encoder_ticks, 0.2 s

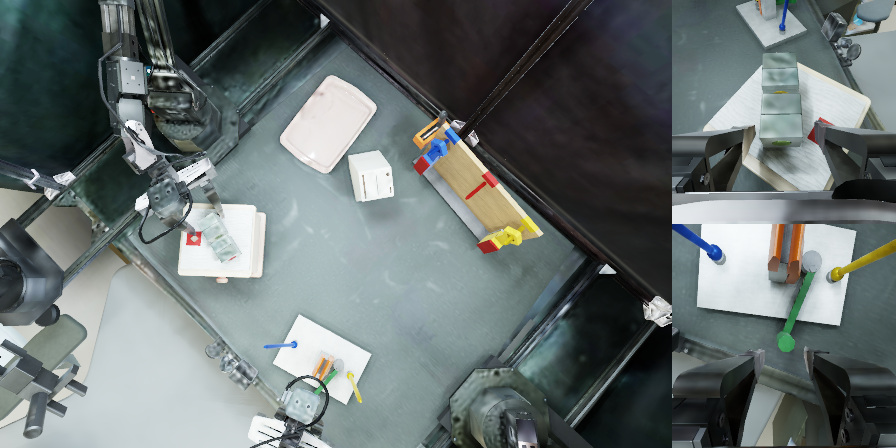R joints 45 22 1 -13 78 117, -261 -155 83, 30 2 -96, 39 -91 10, 34. L joints -49 -42 65 46 35 -66, -123 245 145, -18 -70 -69, -97 25 0, 54. Camera -29 -15 885, 11 10 -99, 69 -72 0
2566,2293,2058,1898,2936,3376,34,1492,1569,2793,2567,2445,1300,54

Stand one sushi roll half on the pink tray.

2566,2293,2058,1898,2936,3376,34,1511,1585,2796,2581,2421,1285,54
